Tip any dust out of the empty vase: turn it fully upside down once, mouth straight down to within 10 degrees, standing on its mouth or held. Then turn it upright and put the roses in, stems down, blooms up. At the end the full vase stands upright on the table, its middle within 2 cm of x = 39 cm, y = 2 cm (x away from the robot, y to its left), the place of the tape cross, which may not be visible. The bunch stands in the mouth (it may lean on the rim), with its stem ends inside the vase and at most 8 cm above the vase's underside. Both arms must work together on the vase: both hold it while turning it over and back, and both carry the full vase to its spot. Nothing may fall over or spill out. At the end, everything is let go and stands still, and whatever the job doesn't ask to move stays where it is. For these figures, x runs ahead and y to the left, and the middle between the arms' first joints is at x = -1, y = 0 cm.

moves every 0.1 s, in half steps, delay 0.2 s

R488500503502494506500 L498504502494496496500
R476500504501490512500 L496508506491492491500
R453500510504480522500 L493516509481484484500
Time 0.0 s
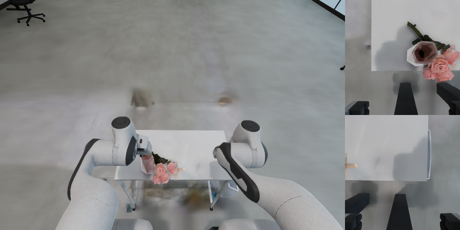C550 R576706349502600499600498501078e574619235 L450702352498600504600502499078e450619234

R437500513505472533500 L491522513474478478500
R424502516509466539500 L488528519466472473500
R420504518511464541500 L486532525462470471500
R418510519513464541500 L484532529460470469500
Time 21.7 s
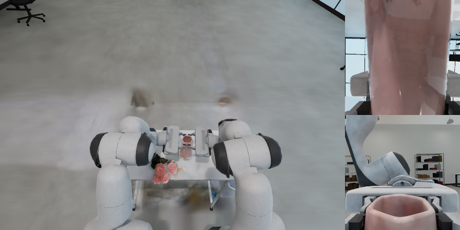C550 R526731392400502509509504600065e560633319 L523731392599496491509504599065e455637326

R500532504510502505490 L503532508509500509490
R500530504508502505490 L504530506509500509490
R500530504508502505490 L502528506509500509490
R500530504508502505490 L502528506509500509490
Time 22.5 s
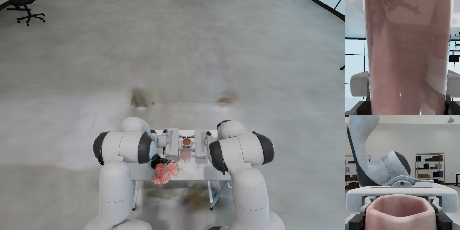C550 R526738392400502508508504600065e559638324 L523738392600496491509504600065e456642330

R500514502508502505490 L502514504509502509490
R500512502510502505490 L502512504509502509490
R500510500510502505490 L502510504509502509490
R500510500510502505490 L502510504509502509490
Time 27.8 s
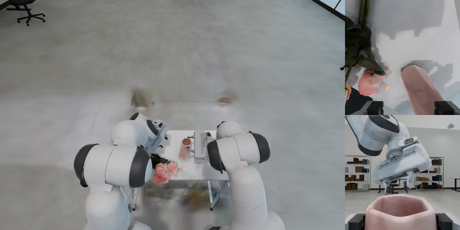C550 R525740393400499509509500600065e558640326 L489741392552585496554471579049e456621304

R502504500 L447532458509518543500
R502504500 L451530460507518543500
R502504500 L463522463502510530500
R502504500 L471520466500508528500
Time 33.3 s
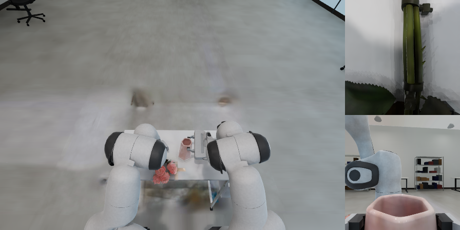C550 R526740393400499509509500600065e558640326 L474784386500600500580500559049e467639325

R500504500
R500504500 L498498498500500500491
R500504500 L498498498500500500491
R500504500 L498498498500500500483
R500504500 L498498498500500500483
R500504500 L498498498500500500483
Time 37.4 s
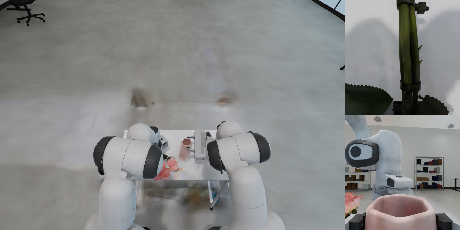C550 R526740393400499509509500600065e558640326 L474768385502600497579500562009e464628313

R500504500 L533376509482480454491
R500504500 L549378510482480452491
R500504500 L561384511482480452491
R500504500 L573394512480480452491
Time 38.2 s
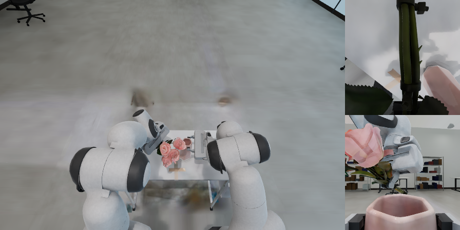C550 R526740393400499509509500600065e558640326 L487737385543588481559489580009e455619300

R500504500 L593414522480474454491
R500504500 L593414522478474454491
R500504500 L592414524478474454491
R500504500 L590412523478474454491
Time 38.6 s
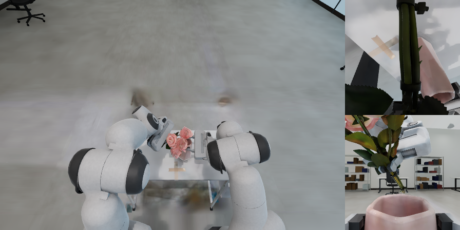C550 R526740393400499509509500600065e558640326 L500725386563574478546487588009e455619299

R500504500 L590412523478474452491
R500504500 L588410523478474452491
R500504500 L588410523478474454491
R500504500 L588412525480474454491
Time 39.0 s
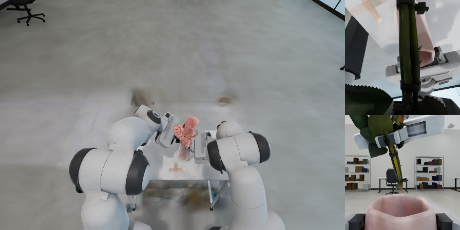C550 R526740393400499509509500600065e558640326 L512715387578558479534489594009e456619299

R500504500 L588412525480472454491
R500504500 L568440522483478463491
R500504500 L545466518488484473491
R500504500 L529486516492488479491
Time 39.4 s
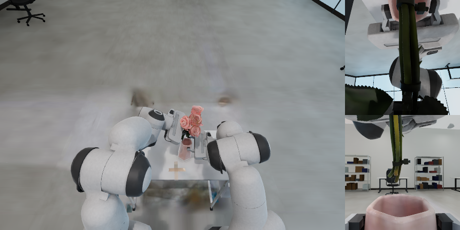C550 R526740393400499509509500600065e558640326 L527702389592535485518496598009e457619299

R500504500 L521498516493490483491
R500504500 L521506516493490483491
R500504500 L519508514495490486491
R500504500 L515506511497492488491
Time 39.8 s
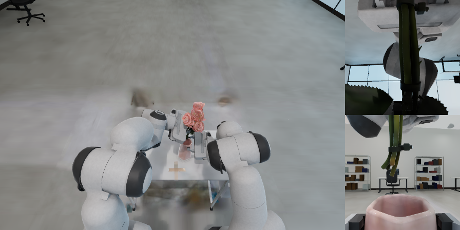C550 R526740393400499509509500600065e558640326 L532699390596527488513499599009e457619299

R500504500 L511502511499494490491
R500504500 L507500511501496492491
R500504500 L505498510503496492491
R500504500 L505498510503496492491
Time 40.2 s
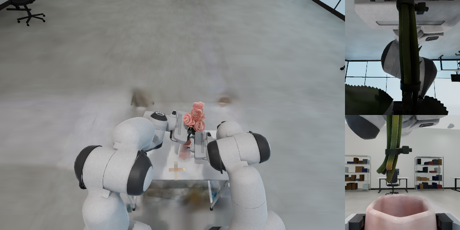C550 R526740393400499509509500600065e558640326 L533700390596524489511502599009e458620300

R500504500 L505500510503496492491
R500504500 L505500508502498494491
R500504500 L502502506
R500504500 L500502506
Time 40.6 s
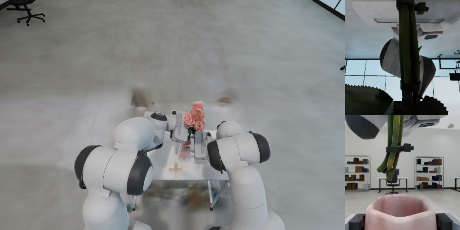C550 R526740393400499509509500600065e558640326 L533699391597523490510502600009e458620300

R500504500 L498500506
R500504500 L500498506
R500504500 L500498504
R500504500 L502498504
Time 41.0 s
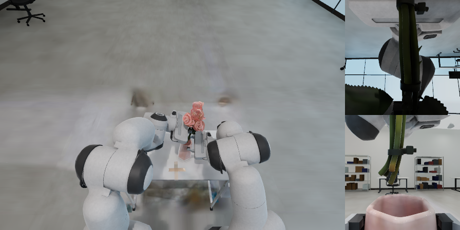C550 R526740393400499509509500600065e558640326 L534700391597521491509501600009e458620301

R500504500
R500504500
R500504500
R500504500
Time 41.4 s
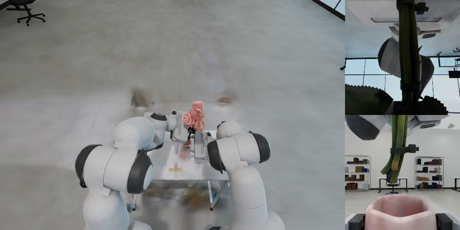C550 R526740393400499509509500600065e558640326 L534700391597521491509500600009e457620302

R500504500
R500504500
R500504500
R500504500 L496514500
R500504500 L492530499
R500504500 L488556499
R500504500 L482578501
R500504500 L480594500
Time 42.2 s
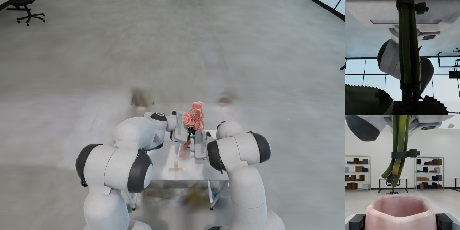C550 R526740393400499509509500600065e558640326 L534701392597521491509501600009e458621303

R500504500 L478602498
R500504500 L484576499
R500504500 L486574499
R500504500 L486574501
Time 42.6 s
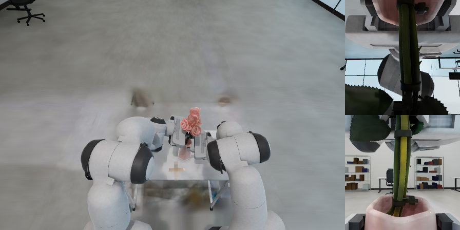C550 R526740393400499509509500600065e558640326 L531714392597521490510501600009e458624309

R500504500 L486572501
R500504500 L488572503
R500504500 L490558505
R500504500 L491544507
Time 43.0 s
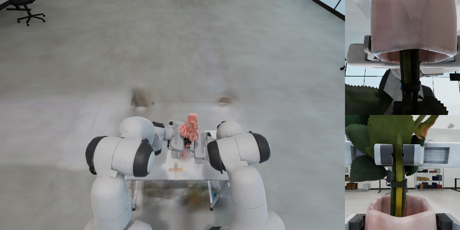C550 R526740393400499509509500600065e558640326 L529725391597521490510501599009e458628315

R500504500 L493528507
R500504500 L495516508
R500504500 L496508506
R500504500 L496504504
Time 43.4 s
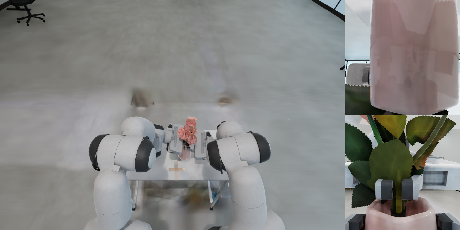C550 R526740393400499509509500600065e558640326 L529732391597521490510501599009e458631319

R500504500 L494502504502498500514
R500504500 L494502502502498500507
R500504500 L494502502502498500512
R500504500 L496502500
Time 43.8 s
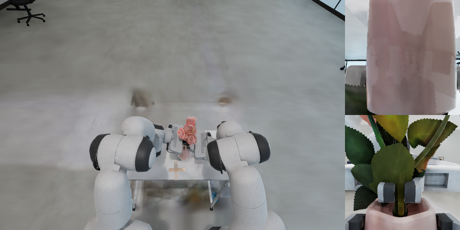C550 R526740393400499509509500600065e558640326 L528733392597521490510501600015e458632320

R500504500 L498502498500500500507
R500504500 L500502496500500500507
R500504500 L502502496500500500508
R500504500 L500502496
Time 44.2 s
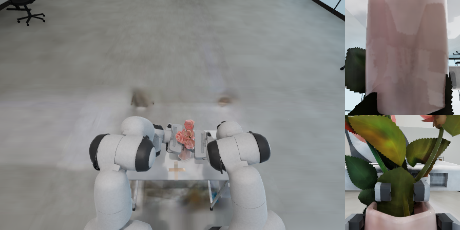C550 R526740393400499509509500600065e558640326 L527733392597521491509500600024e458632320

R500504500 L500500496500500500506
R500504500 L498500496
R500504500 L496500498500500500506
R500504500 L496500498500500500505
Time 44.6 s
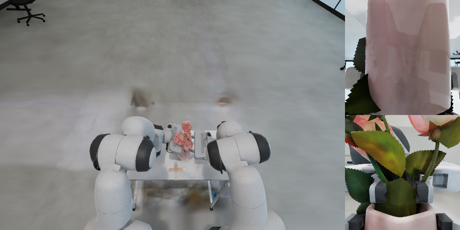C550 R526740393400499509509500600065e558640326 L528733392597521491509500600031e458632320

R500504500 L496500498500500500508
R500504500 L498498498500500500505
R500504500 L498498498500500500513
R500504500 L498498498500500500510
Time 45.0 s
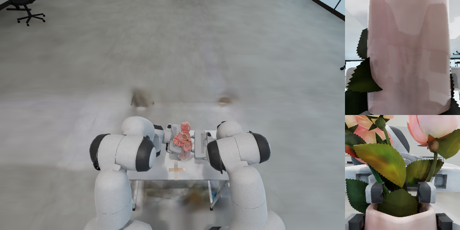C550 R526740393400499509509500600065e558640326 L527733392597520491509500600038e458632320

R500504500 L496498498500500500522
R500504500 L496498500500500500516
R500504500 L488502501499500492521
R500504500 L480504502497500484510
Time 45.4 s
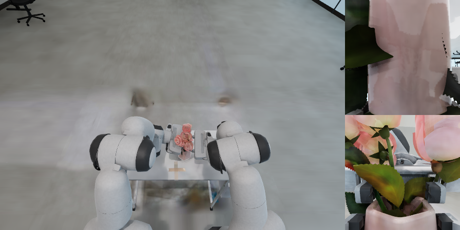C550 R526740393400499509509500600065e558640326 L527733392597520491509500600062e458632320

R500504500 L474514504498500476507
R500504500 L473526508496500472500
R500504500 L479528508498498478500
R500504500 L491530511497498482500
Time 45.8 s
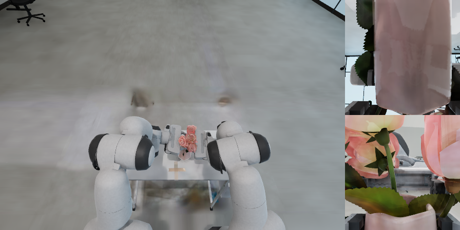C550 R526740393400499509509500600065e558640326 L525733391599513490510500600077e456633322

R500504500 L501526514499500486500
R500504500 L507524515499500488500
R500504500 L509524515499502488500
R500504500 L507526515499502492500
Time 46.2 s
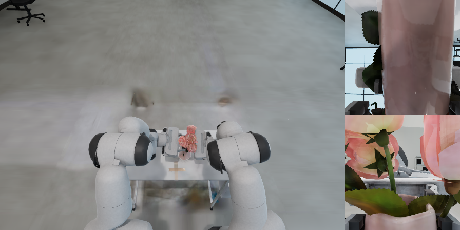C550 R526740393400499509509500600065e558640326 L522736391600504491509500600077e454637326

R500504500 L505528512498502494500
R500504500 L505526512
R500504500 L505518512
R500504500 L505514512
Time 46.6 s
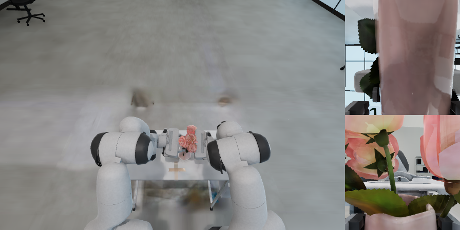C550 R526740393400499509509500600065e558640326 L523738391600501491509500600077e454639328

R500504500 L503510510
R500504500 L503508510
R500504500 L503508510
R500504500 L503508510
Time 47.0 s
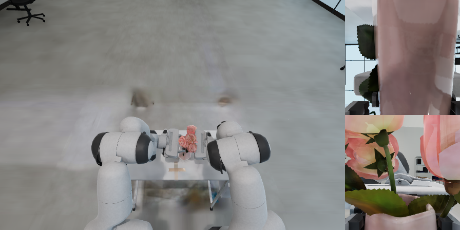C550 R526740393400499509509500600065e558640326 L523739391600501491509501600077e454641329

R500504500 L503506510
R500504500 L504506506
R500504500 L502504502
R500504500
R500504500
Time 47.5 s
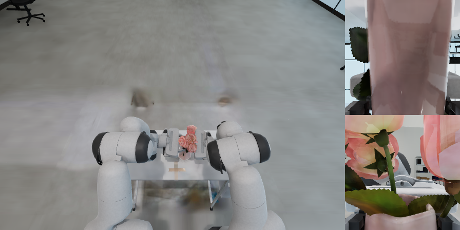C550 R526740393400499509509500600065e558640326 L523740393600500491509501600077e454642330

R500504500
R500504500
R500504500
R500504500
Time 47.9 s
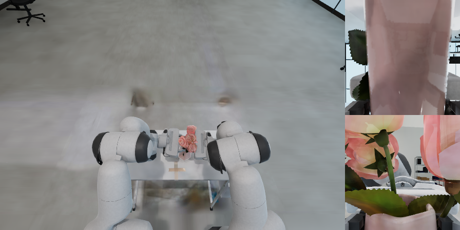C550 R526740393400499509509500600065e558640326 L523741393600499490510500600077e454643331

R500504500
R500504500
R500504500
R500504500 L500498500500498500492
R500504500 L500498500500498500492
R500504500 L500498500500498500484
R500504500 L500498500500498500484
R500504500 L500498498500498500484
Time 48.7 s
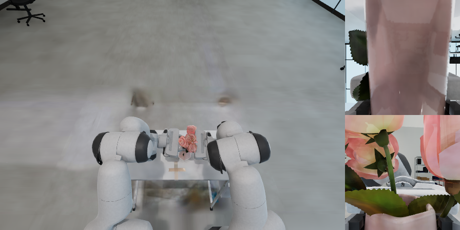C550 R526740393400499509509500600065e558640326 L523741392600500490510500600066e454643331

R500504500 L500498500500498500492
R500504500 L500498500500498500492
R498484500 L500476500500498500492
R498462498 L500454500
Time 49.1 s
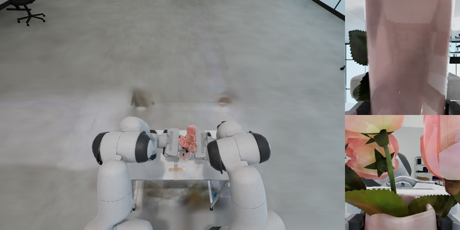C550 R526740393400499509509500600065e558640326 L523741392600500490510500600066e454643331

R482450474 L486442477
R468438453 L470430453
R462440447 L464432449
R451448432 L453442434
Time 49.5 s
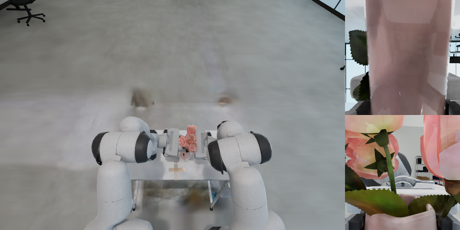C550 R526738392400500509509500600065e558638324 L523739391600499490510500600066e453641330

R446460423 L448452424
R448468424 L450462424
R444476417 L446468419
R444478419504504504490 L446470421
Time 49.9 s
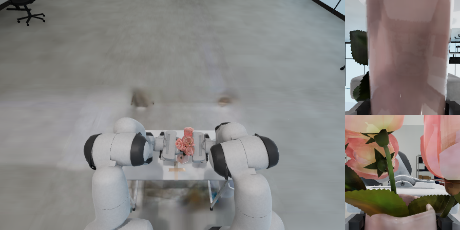C550 R520734383400501508508501600065e558632317 L518735383600500492508502600066e451635324

R446480423504504504490 L446472425
R453492438504504504490 L455484440
R462500453504504504490 L464492455
R471508466504506504490 L473498468
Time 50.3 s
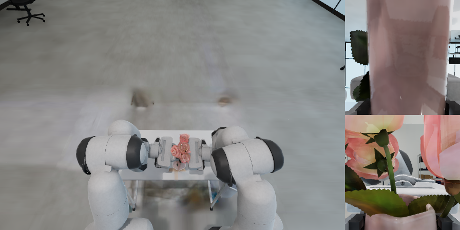C550 R513734372400502507507502600065e557628312 L511735372600500492508502600066e449631319

R480502480504506504490 L479494482504504500490
R483506491504506504490 L485496493
R486508499504504504490 L488498501
R488512503504504502490 L488502505
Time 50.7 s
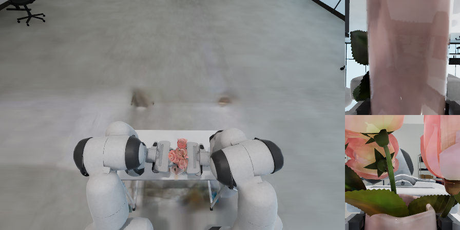C550 R511736366400502507508501600065e556628311 L508737366600500492508502600066e448630318

R488514503 L490504505
R488516505 L489508507
R490518505504504504490 L489510509
R489518507504504504490 L489508509
